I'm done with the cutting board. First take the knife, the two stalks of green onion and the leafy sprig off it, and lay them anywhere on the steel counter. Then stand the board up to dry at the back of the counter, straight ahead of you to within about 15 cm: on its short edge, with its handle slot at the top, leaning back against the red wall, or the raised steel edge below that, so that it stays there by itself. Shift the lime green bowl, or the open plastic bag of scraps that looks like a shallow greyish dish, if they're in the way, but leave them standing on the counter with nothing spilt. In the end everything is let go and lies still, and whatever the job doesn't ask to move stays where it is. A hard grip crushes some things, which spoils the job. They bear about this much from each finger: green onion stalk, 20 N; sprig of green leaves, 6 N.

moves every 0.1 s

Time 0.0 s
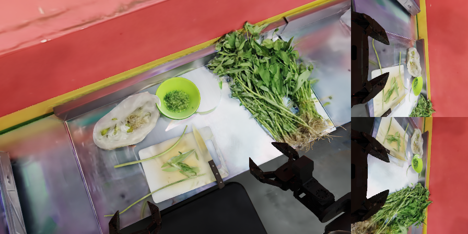C574 R564712288455558569584501554094e632640175 L459712242474557578595502530095e507642118

R499501500498500499460 L502501501499503500460
R498501500496501498460 L503503501498506501460
R496499502494501497460e513509518 L504504503497511502460e458498493
R494499502493501496467e515513525 L506505503495515502460e447498493
R493499504491500494483 L507507503494518504461
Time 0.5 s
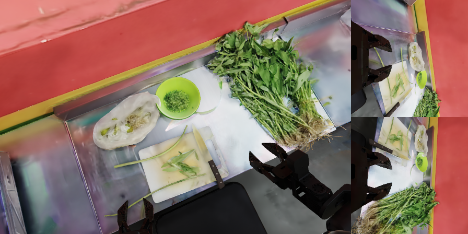C574 R565715287462569562586501552048e634645182 L462715242487561578599505513045e493642116

R491499504489501494491 L507506505495518503471
R490495508490501495500e482538534 L507507504494519503483
R490495510491502495500e475541540 L506507504494519504494
R493496512491502494500 L506507505495519504500
R490495511490502494500 L507508504494519503500
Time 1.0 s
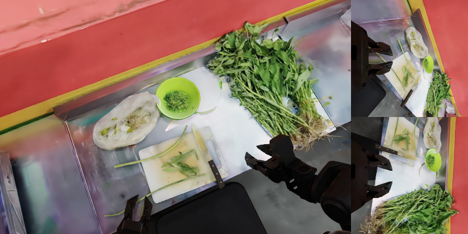C574 R562717286473585545587501550042e624662197 L467719244509569571597509479022e473642119

R489494512490503495500 L507508504494519503500
R496500510487502492500e505518580 L507507505495519503500
R496502507485502491500e510511583 L507508505494518503500
R495502505483503490500e532496597 L507508504494518504500
R490505500483503489500e542483602 L507507506495519504500
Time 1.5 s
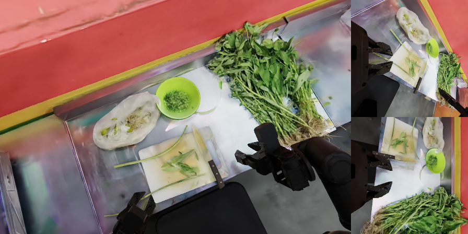C574 R555717287477590536588504547042e623668217 L471723245526576559586509450022e455642128

R491512493483502487500e540473601 L507508505494519503500
R490518488488500487500e522476578 L506508505494518503500
R482515488496498492500 L506507506495518503500
R481508490498498498500 L504505505497512502500
R480507490 L503505505498511502500
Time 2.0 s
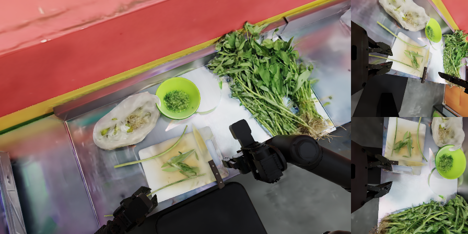C574 R546723280490598520590500545042e629661249 L476727247539583540566505425022e441642142

R478509488498500499500e489496523 L506506503496512502500
R476508485e488496526 L505506505497512503500
R483506493500499498500 L504504506498510502500
R485505494 L504504503497509501500
R486504494499500499500 L503503503498507501500
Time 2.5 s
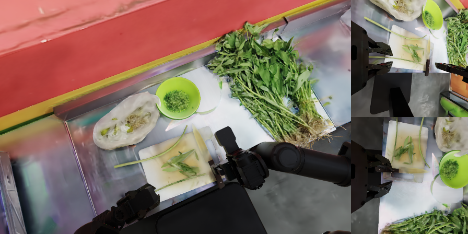C574 R536727274492598517590500544042e624660256 L478730247543586528551502414022e437644151

R489503495e492498512 L503503504499506501500
R493502498 L502502503499504501500
R494502498 L502501503499503501500
R494503497 L502501502499503501500
R493503497499500500500e495496511 L502502501499504500500
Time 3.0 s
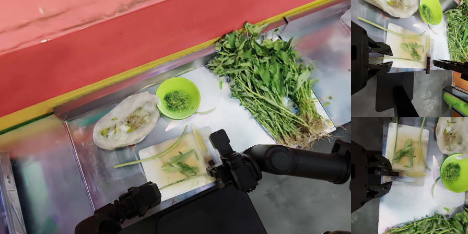C574 R533728272492598516590500544042e621660259 L480731248544587522545501411022e437646155

R493503496e495494514 L501502501499504500500
R496501500 L500502502
L501501502
hold
hold
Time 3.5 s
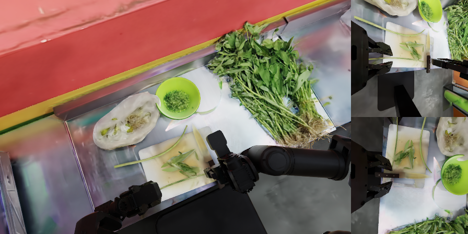C574 R531728271492598516590500545042e620659262 L480731249544587521542500409022e437647156

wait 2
R498507502500502500493
R496513504500504500493
R497510502499503500495
R499510499e498497507
R500510499e499495509
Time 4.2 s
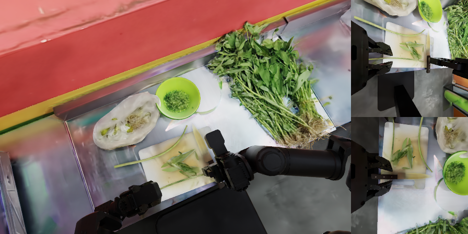C574 R530733272492599515591501541036e618660262 L480731249544587521542500409022e437647156

R502510502
R501508502
R501508501
R500505500
R500505500e498496507
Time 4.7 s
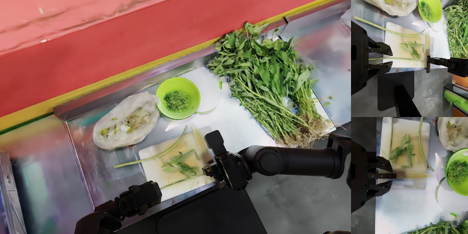C574 R530737272492599515591501541036e618659263 L480731249544587521542500409022e437647156

R500507500e498496508
R502505502
R501502502
hold
hold
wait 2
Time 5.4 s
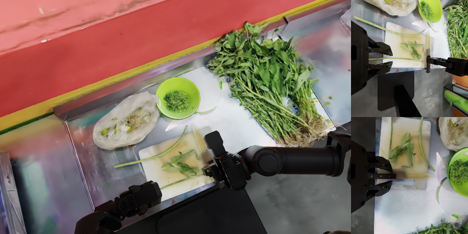C574 R530738273493599515591500541036e618658265 L480731249544587521542500409022e437647156

R500500500501500500464
R500500500501500500464
R500500499500500500474
R500500498500500500480
R500500499500500500480
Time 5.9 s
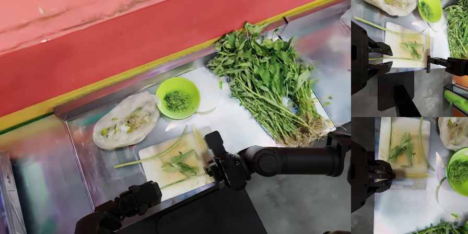C574 R530738273493598516591500541022e618658265 L480731249544587521542500409022e437647156

R500500499500500500480
R500493500
R500486500
R499482501
R499481504
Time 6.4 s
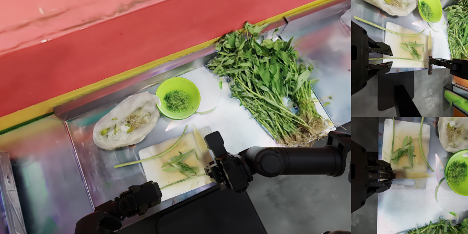C574 R530734272493599516591500541022e618658265 L480731249544587521542500409022e437647156

R499481504e502491512
R500481504e501489515
R501488504
R500495503
hold
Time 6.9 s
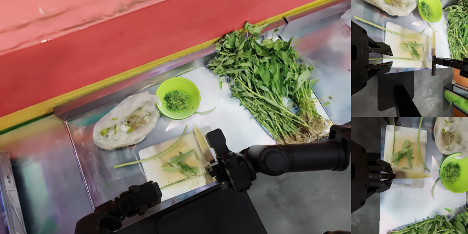C574 R530728272493598516591500541022e619655269 L480731249544587521542500409022e437647156

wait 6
R508501506500499500490
R516501510500498500490
R526501518500496499490
R531500521500495499490e525474511
R527500521501497500490e522476510
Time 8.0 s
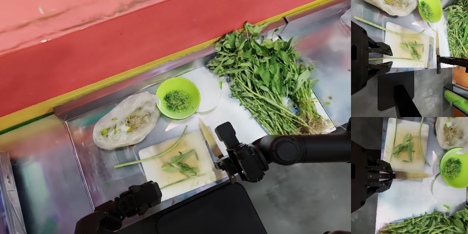C574 R540728278492599514589501546022e627647272 L480731249544587521542500409022e437647156

R528500520502496499490
R530501518501495499490
R534501522501495499490
R523500516
R523500518501498499490
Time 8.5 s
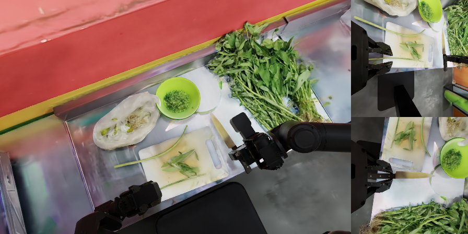C574 R552729286492599515585499552022e636638274 L480731249544587521542500409022e437647156

R526501518500496500490
R535501526501496499490
R524500518
R523502517501498499490
R526505517500496500490
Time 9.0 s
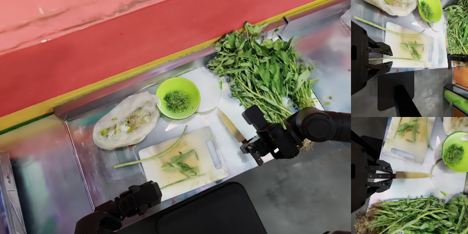C574 R563730293489599513581501559022e643630274 L480731249544587521542500409022e437647156

R532505522501497499490
R527508519501498499490
R521510515
R518511511500499500490
R514509507
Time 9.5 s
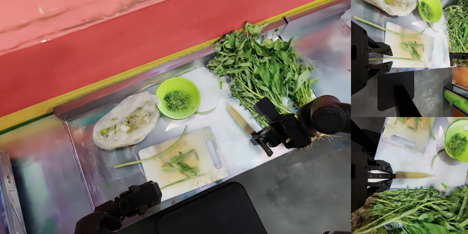C574 R573734301488598514579501562022e646626273 L480731249544587521542500409022e437647156

R512510504
R508510502
R506509501
R504508501
R504508502
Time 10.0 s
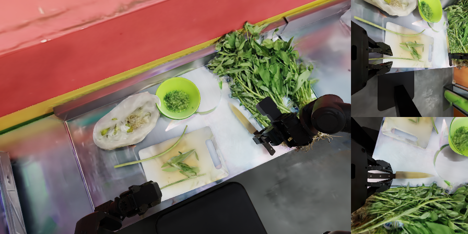C574 R576737302489598514579500562022e646626273 L480731249544587521542500409022e437647156

R503506501
R502506500
R501508500
R501506500
R501503499
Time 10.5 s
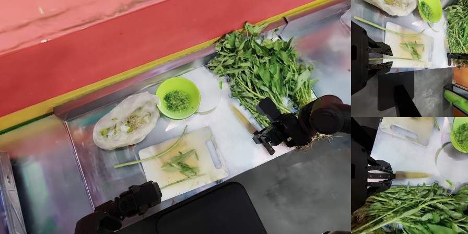C574 R577740303489598513579500562022e646627273 L480731249544587521542500409022e437647156

hold
hold
R501501500500499499515 L496504499
R501501500500499499515 L493509499
R500491500500500500513 L493514498
R500482500500500500506 L496514499
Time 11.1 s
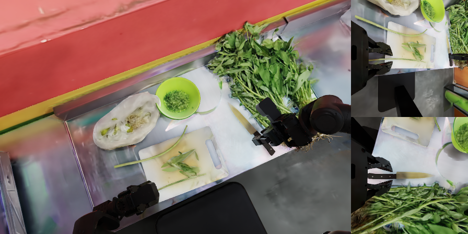C574 R577738302490599513579500562034e646626273 L478735248544587521542500409022e437647156

R500479502 L499513499
R500486503 L500507500
R500489502 L500503500
R500489500 L500502500
R500488501 L500502500
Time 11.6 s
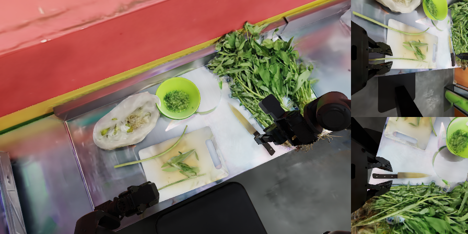C574 R577732302489599513579500562035e648623273 L478738248544587521542500409022e438648157

R500490502 L500502500
R500491502
R500491501 L500502500
R500491501
R500492501
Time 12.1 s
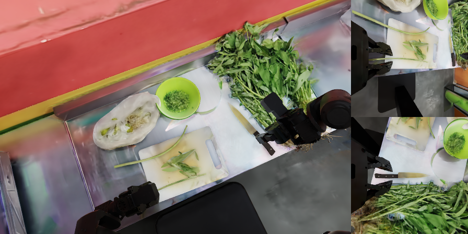C574 R577728303489599513579500562035e649621273 L478739248544587521542500409022e438648157

R499495501
R499498501
hold
hold
L500501500500500500483
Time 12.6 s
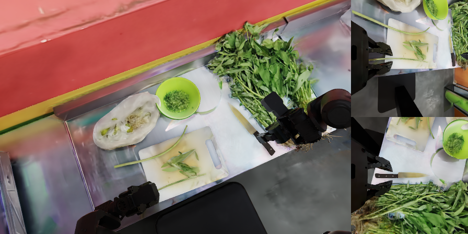C574 R577727303490599513579500562035e649620273 L478738248544587521542500409020e438648157

L500501500500500500483
L499501500500499500487
L498502499
L498502499
L498502499
L498502499
L498494499499500501507
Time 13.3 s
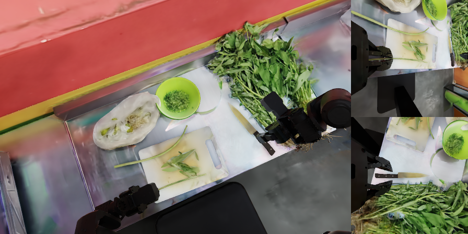C574 R577727303489599513578500562035e649621273 L478738249545587521542500409004e438648157

L498487499
L500476500
L500469501
L501466501
L501466500
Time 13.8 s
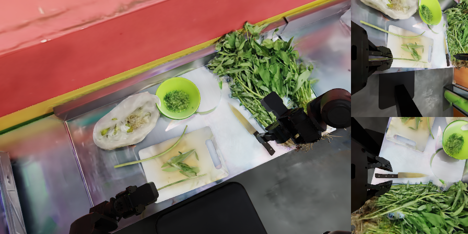C574 R577727303489599513578500562035e649621273 L478728248544588520543500410004e435644156

L501472500
L500478500
L500487500
L501494500
L501499499
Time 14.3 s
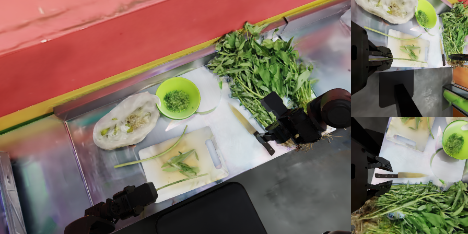C574 R577727303489599513578500562035e649621273 L478719248544588521543500410004e433641155

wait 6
L495499501500497500500
L490499503500493500500
R497499501502497500500 L481499505500488500500
R494498502503494499500 L477498506500485500500
R487497503504489499500 L472498507500482500500
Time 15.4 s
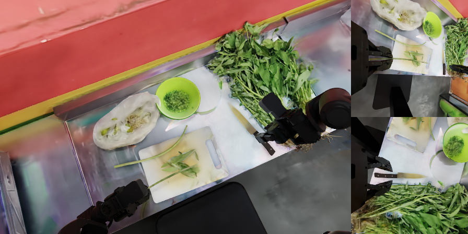C574 R577727303490598515576498565035e648621273 L471718250540588527556500417004e434641152

R483497506505485499500 L470498507500480500500
R479496506506483499500 L469498507500479500500
R478496507507482499500 L471498507500480500500
R477496506506481499500 L472499507500480500500
R477496506506481499500 L473499507500480500500
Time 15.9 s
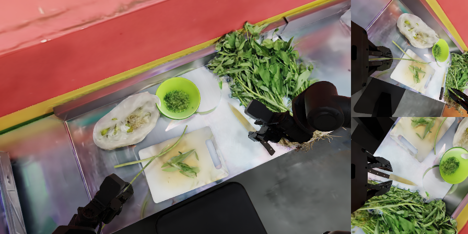C574 R568725307487597522553488584035e643625277 L455718253528588539581500442004e439645149

R476495507507481499500 L476500507500480500500
R477495506507481499500 L477500508500480500500
R477495506506481499500 L477500508500480500500
R478495506506481499500 L476499509501479500500
R478495506507481499500 L477499509501479500500
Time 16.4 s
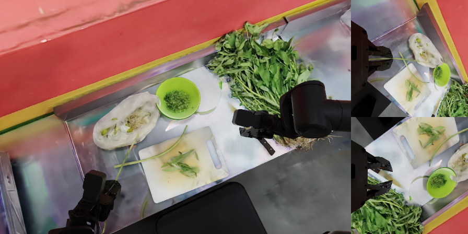C574 R556723312479593529519475595035e636626282 L442719255510589545598500478004e449656152

R478496505507481498500 L476500508500480500500
R478496505507481498500 L476500508501480500500
R478495506507481498500 L475499509501480500500
R479496506507481499500 L477500508500479499500
R478495506507480499500 L475500509503480500500
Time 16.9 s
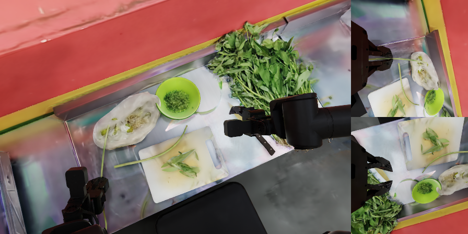C574 R546721315472590532490464593035e632624285 L430719258495588547600500510004e458665160

R488498502504488499500 L486500505500487499500
R487497503504489499500e496498503 L487500504498487499500e471486506
R483497505505484498500e495497504 L474498503497481501500e475489513
R478498504506481498500 L468499505498477501500e491499521
R479500506507481498500 L466500506499475500500e504507526
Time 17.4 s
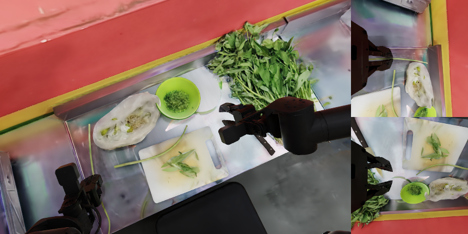C574 R536719318464588532461455580035e629621289 L421721260481589543593501538004e455664165

R479503509507481498500 L473509506500480499500e506506519
R478505509507482498500 L483519506500487499500
R479505510506483498500 L491527502499494499500
R481506507505486498500 L498527502e490493491
R486505508505489498500 L498524499499499500500e488491489
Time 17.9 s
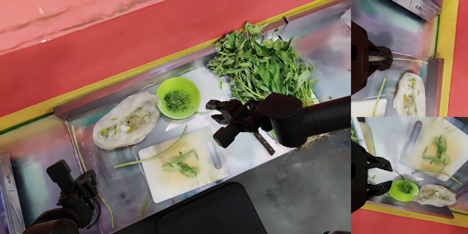C574 R525721322457585531440448560035e623619292 L414730262476588540585499553004e455665168

R492504502502493499500 L498516496
R494503503502494499500 L501513498
R492504504503493499500 L500512500
R491504503503493499500 L500514498
R494504502502494499500 L500511498e495496496
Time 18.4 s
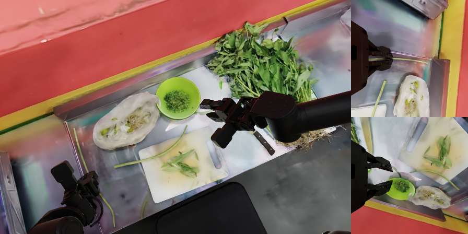C574 R521722323455584530433446551035e619619294 L414735262476589539585500553004e454664166

R495503502501495499500 L499509499e495496497
R495503503501495499500 L499508498
R494503503502495499500 L501507499
R495503502502495499500 L500506499
R497503500501496499500 L500505499
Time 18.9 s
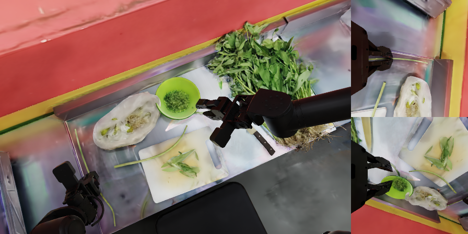C574 R517723324453584528428445543035e617618295 L413739262476589539585500553004e452663165

L500503499
L500502499
hold
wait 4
R496507502 L500500500500500500518
R493514505 L500500500500500500518
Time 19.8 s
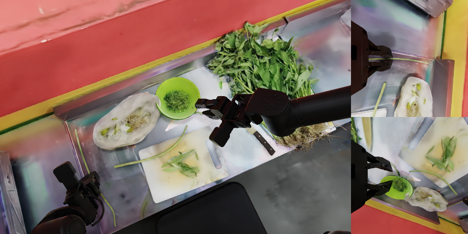C574 R517724325453584528427445542035e616618295 L413739262475589539585500553007e452663165

R491519504 L500489500500500500514
R491518503 L500481500500500500506
R492515502 L498478503
R495508501 L499487503
R497504500 L500489503
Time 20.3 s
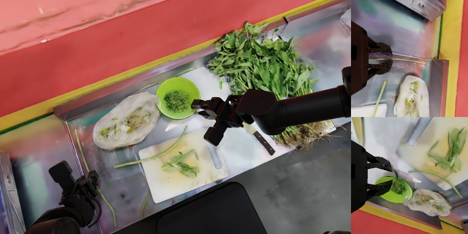C574 R514731327453584527427446542035e610623295 L413733261475589538585501553021e452663166

R497502500 L501489501e494495497
R498502500 L500488502e492494496
R498502500 L498490500
R498502500 L501492501
R498502500 L500491501
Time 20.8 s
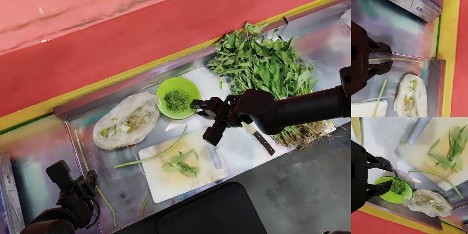C574 R513732327453584527427446542035e609623295 L413729261475589538585501553021e450661165

R498501500 L500491502e493494497
R498501500 L500493502e491493496
L498497499
hold
hold
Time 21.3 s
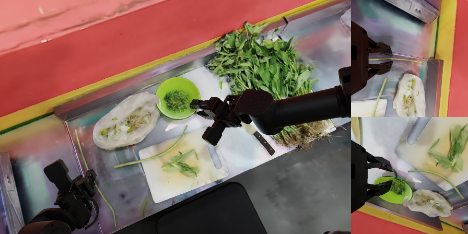C574 R513733327453584527427446542035e608624295 L413727262475589539585500553021e448659164

hold
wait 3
R500500500500500500465
R500500500500500500465
R500500500500500500474
R500500500500500500493
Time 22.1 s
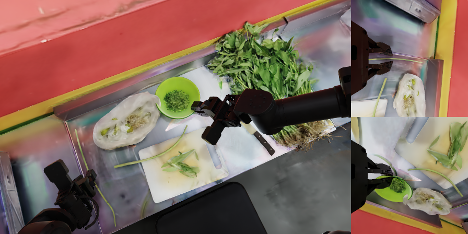C574 R512732328452583528428445542005e608624295 L413727262475589539585500553021e448659164

R504503498
R503503498
R503503498
R507501499
R510500499500500500497
R516498501501501502497
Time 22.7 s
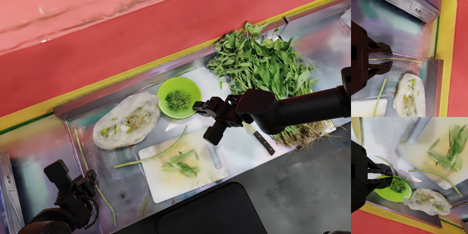C574 R514731328452583528428444542005e610623295 L413726262475589539585500553021e448659164

R518496501
R513497502501500501497
R511492502502500502497
R514488503503500504497
R513486505503500504497
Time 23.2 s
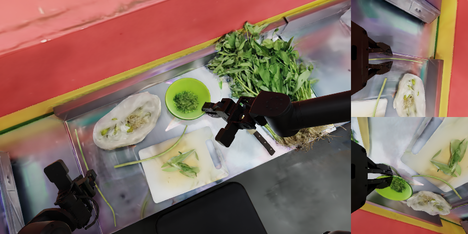C574 R523730327450582529430442542004e618621293 L413726262475589539585500553021e448659164

R508485506502500503497
R500488505502500503497
R496491505502500502497
R495494504
R495494503
R495494504
R495494504
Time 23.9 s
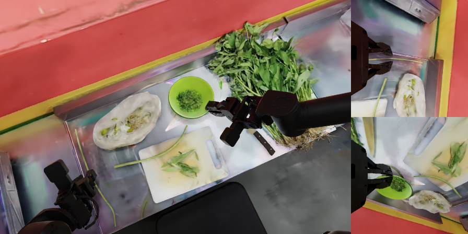C574 R525728328449581530431441541004e622620292 L413726262475589539585500553021e448659164

R496495503
R497496502
R498497501
R499498501
hold
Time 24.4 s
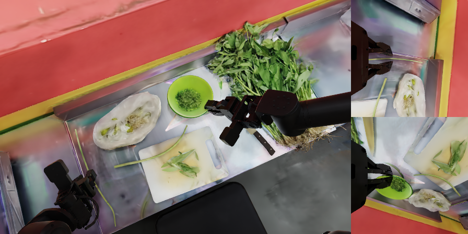C574 R524727328448580530431440541004e622620292 L413726262475589539585500553021e448659164

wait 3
R502500501
R504500500
R505500500 L504500501500504500500
R505501498 L508500503500507500500
R506502498 L512500503500511501500
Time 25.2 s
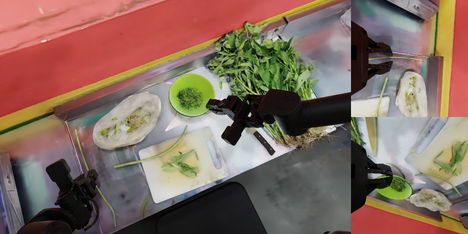C574 R525727329448580531431440541004e623619292 L415726262478589540587500549021e446658164

R508502497 L516500504500515500500e481481493
R509502498 L518500504500518500500e477477494
R510501498 L519501504500519501500
R511501498 L521500505500520501500
R512502498 L522500505500520501500
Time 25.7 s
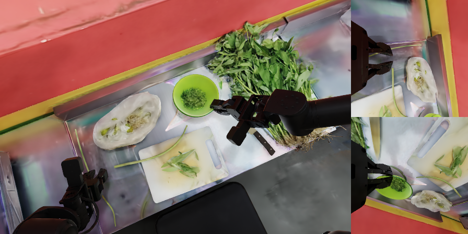C574 R529727329448580531431440541004e626618291 L425726265492588546598499520021e437649161

R513502498 L520499506500520501500
R513502498 L522500506500520500500
R514502498 L520499506500520500500
R514503498 L521499506500520501500
R514504498 L520499507500520501500
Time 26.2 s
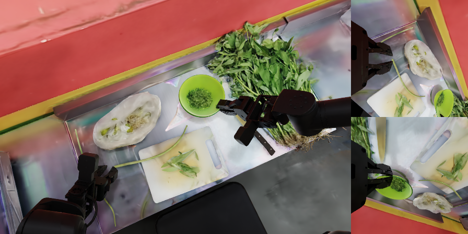C574 R535727329448580531431440541004e630617289 L435726268508588546599499485021e430641164

R513504498 L522499507500520500500
R512505498 L520499507501519500500
R511506498 L520499506501519500500
R510506498 L520500505500520501500
R510507498 L520500507500520501500
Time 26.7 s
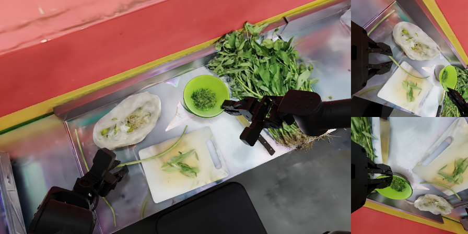C574 R540728329448579531432439540004e633617288 L447726271526588540585499447021e427637170

R509507498 L521500508500519500500
R509507498 L522501508501519500500
R507507498 L523502508501519500500
R506507498 L524504507500519500500
R505506497 L525505509500519500500
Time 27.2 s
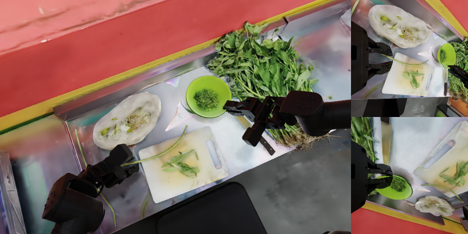C574 R542730329448579531432439540004e634617287 L458727274537588531565499424021e427638177

R504506497 L522505508501517500500
R503505498 L516504507501512500500
R503505498 L512504505500509500500
R502504497 L512503505500508500500
R501504497 L510503504500507500500
